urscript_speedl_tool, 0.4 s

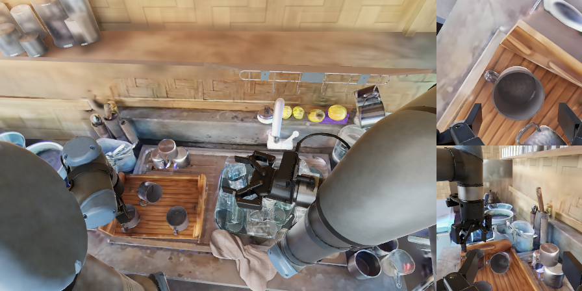R -3 583 325, -92 15 36, 36 0 93, 87. L -337 762 308, -5 100 -4, -49 1 87, 79. Camera 870, -4 82 58, 100 5 0

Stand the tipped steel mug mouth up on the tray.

speedl(in_tool([0.000, 0.000, 0.000, 0.00, 0.00, 0.00]), a=5) # right
rq_move(0) # right
speedl(in_tool([-0.116, 0.073, -0.044, 0.15, 0.84, 1.75]), a=5) # left
rq_move(24) # left
